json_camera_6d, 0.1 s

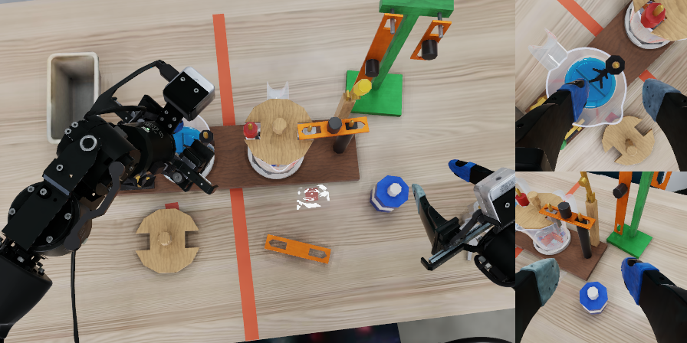R 215 11 642, -49 -65 58, 85 -52 13, 48. L -86 -42 695, 35 -15 93, 75 64 -18, 43. Camera 817, 0 -25 -97
{"right": {"position": [0.215, 0.011, 0.642], "rotation": [-0.215, -0.557, -0.802, 0.846, -0.516, 0.132], "gripper": 0.048}, "left": {"position": [-0.086, -0.042, 0.695], "rotation": [0.570, -0.751, -0.333, 0.745, 0.643, -0.176], "gripper": 0.043}}

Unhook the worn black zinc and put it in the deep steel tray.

{"right": {"position": [0.215, 0.011, 0.642], "rotation": [-0.215, -0.557, -0.802, 0.846, -0.516, 0.132], "gripper": 0.050}, "left": {"position": [-0.080, -0.045, 0.710], "rotation": [0.571, -0.751, -0.331, 0.750, 0.642, -0.162], "gripper": 0.044}}
